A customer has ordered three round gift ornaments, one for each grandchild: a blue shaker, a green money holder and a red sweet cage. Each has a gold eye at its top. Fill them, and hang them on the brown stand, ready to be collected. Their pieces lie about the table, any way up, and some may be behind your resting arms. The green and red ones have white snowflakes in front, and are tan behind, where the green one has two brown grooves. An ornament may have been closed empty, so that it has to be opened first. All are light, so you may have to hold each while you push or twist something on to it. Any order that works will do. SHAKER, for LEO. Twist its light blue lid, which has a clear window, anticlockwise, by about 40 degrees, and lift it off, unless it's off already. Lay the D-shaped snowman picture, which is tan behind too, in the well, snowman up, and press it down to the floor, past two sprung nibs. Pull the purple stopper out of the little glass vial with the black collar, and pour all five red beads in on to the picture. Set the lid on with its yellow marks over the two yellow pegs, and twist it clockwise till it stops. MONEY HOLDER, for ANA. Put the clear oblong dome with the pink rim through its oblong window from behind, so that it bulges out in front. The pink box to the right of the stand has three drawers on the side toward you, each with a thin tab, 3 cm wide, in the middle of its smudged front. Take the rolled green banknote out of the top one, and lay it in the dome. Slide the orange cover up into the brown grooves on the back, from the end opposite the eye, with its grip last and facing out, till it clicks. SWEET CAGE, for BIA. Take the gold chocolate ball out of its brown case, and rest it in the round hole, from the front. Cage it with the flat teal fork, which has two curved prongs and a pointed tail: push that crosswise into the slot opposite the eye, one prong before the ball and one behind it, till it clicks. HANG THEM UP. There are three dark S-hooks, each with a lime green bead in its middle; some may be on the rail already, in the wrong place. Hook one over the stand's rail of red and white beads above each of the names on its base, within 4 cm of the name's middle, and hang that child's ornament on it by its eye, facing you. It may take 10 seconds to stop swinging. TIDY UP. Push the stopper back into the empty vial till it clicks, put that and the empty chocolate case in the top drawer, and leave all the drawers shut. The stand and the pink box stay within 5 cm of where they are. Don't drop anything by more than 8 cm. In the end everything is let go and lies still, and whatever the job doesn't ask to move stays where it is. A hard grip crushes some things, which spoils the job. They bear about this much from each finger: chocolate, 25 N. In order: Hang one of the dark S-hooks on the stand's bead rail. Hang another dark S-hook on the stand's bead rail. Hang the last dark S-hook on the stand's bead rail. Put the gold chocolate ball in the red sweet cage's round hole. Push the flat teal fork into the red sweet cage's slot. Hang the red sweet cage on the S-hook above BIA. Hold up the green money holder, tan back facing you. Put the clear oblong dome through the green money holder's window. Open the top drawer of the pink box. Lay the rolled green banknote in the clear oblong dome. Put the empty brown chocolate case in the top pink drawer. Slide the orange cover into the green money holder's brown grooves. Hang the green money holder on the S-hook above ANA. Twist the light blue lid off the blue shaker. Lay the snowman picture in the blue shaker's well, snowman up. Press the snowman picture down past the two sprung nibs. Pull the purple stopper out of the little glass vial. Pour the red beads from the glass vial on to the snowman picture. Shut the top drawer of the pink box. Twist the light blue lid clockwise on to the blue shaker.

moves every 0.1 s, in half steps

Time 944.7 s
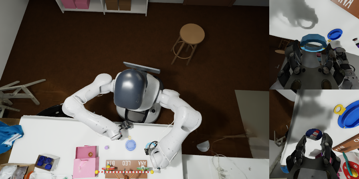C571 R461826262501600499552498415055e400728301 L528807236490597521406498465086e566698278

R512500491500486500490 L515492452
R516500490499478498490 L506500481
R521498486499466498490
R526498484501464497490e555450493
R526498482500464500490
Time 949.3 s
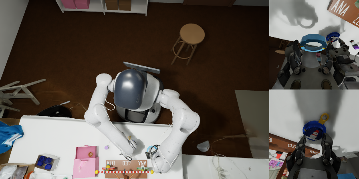C571 R488831239503600503579496561060e438727287 L529807231490597521407498464086e564699276

R503500501500500500507
hold
hold
hold
R500482500
R500464500
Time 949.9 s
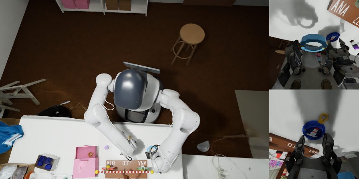C571 R488829240502600503579496561064e437727287 L529807231490597521407498464086e564699276

R499472498
R499490498
hold
hold
R501500502502500499460
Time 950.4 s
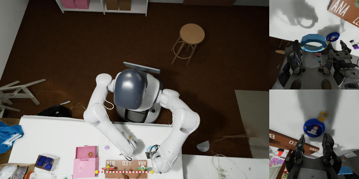C571 R488826239502600503579496561057e437725288 L529807231490597521407498464086e564699276

R501500502502500499460
R500500500500500500460
R500500500500500500469
R500500500500500500481
hold
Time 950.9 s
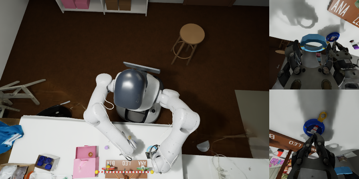C571 R488826239503600503579496561000e437725288 L529807231490597521407498464086e564699276

hold
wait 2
R501512502
R499524504497500503500
R498532507
R499532509497498503500
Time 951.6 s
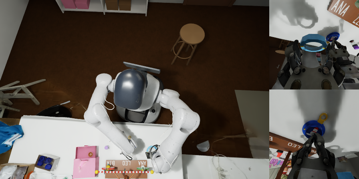C571 R489830240502600501579498561000e437727287 L529807231490597521407498464086e564699276

R498526505
R498520505
R499516503
R499514503e493518492
R498512501e490518491
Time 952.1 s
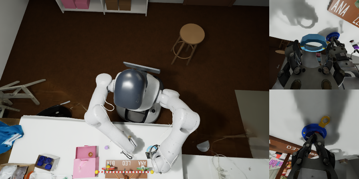C571 R488834240500600500579500562000e437729286 L529807231490597521407498464086e564699276

R503508503
hold
hold
R501462502
R501422502
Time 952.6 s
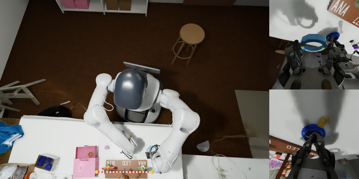C571 R488830241500600501579499562000e436728286 L529807231490597521407498464086e564699276

R501438496
R501478496
hold
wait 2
R481476505 L503506526500504500490
R463452509 L505512556502508499490
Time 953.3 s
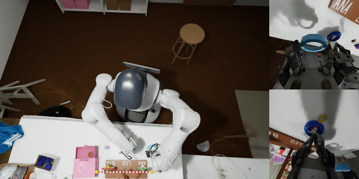C571 R486823242500600501578499562000e434723289 L530808235491597521406498466086e564698277

R456440507 L507514568503508501490
R470458505 L505508543
R470458505 L500514542500508500490
R464450511 L497524550500514500490
R457440509 L495528561504518499490e519504500
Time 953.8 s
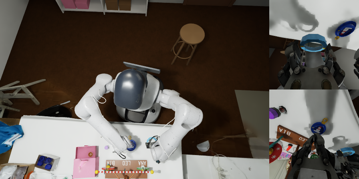C571 R476810244500600501579499562000e426716296 L530813248493597523403499475086e567696281

R470458505 L497518539502512499490e520506497
R487482500e501484515 L488528536503516501490
R498496501e508490505 L481544541502526499490
L483542542504524499490
L476538504504522499490
